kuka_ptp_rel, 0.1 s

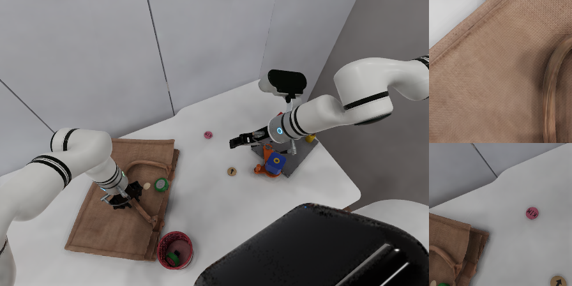R joints 53 53 -141 -125 57 54 101, 355 -153 223, 43 26 -87, -18 -92 -36, 59. L joints -75 -89 -18 -44 -103 62 130, 404 180 79, 0 0 -100, 26 -97 0, 21. Camera 103 65 776, 45 -23 -86, -46 -89 0

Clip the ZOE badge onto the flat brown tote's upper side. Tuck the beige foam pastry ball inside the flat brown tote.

R: PTP_REL {A1 -0.09, A2 0.33, A3 -0.19, A4 -0.04, A5 -0.37, A6 -0.15, A7 0.13}
R: GRIP(58.9)
L: PTP_REL {A1 0.13, A2 0.14, A3 0.01, A4 -0.27, A5 0.05, A6 -0.16, A7 -0.04}
L: GRIP(25.2)
